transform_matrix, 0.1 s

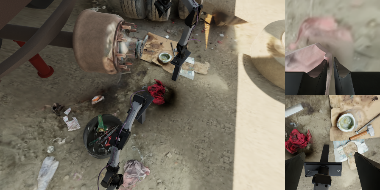R 269 -351 641, 46 0 -89, 2 -100 1, 87. L -196 817 23, -57 27 -78, 77 51 -38, 10. Camera -335 738 1387, 31 -41 -86, -80 -60 0
right matrix: 0.887 0.024 0.461 0.269 0.025 -1.000 0.004 -0.351 0.461 0.008 -0.887 0.641; gripper: 0.087
left matrix: -0.295 0.770 -0.566 -0.196 0.814 0.513 0.273 0.817 0.500 -0.380 -0.778 0.023; gripper: 0.010

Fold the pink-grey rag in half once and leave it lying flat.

right matrix: 0.887 0.024 0.462 0.270 0.025 -1.000 0.004 -0.351 0.462 0.008 -0.887 0.642
left matrix: -0.327 0.795 -0.511 -0.196 0.730 0.556 0.397 0.813 0.600 -0.243 -0.762 0.031; gripper: 0.008
